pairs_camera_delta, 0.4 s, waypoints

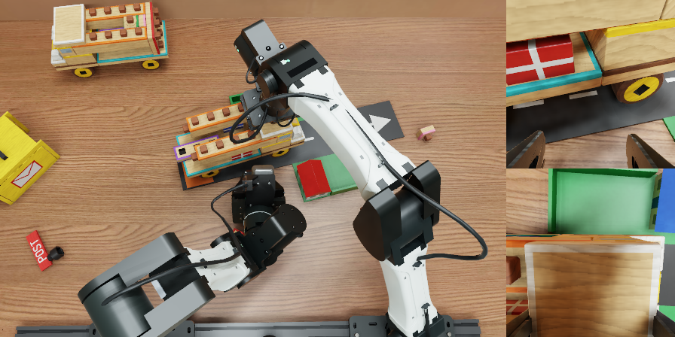R 33 -108 835, -7 12 99, 95 -29 11, 63. L 8 23 879, -3 -71 71, 100 -3 2, 54. Camera 899, 0 -34 -94

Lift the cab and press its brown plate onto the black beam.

R: position x=-15 y=-3 z=-28 rotation rx=+2.7 ry=-0.9 rz=+3.1 grip=-41 | L: position x=-1 y=+0 z=+0 rotation rx=-0.1 ry=+0.0 rz=+0.0 grip=+2
